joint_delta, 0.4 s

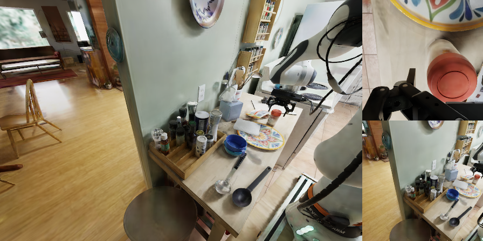R joints -40 20 -14 -117 9 137 21, 355 -477 100, 0 0 -100, 99 17 0, 84. Camera 108 482 568, 66 -49 -57, -59 -81 0

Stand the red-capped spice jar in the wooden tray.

R500496500497499499500460
